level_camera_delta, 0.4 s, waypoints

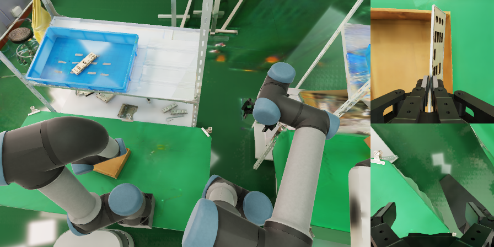R 311 754 458, 1 100 -2, 71 -3 -71, 85. L -442 1050 483, 1 96 29, 38 -27 89, 4. Camera 1311, 2 86 51, 100 -3 0

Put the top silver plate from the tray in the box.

R500500500 L514521465498491497496
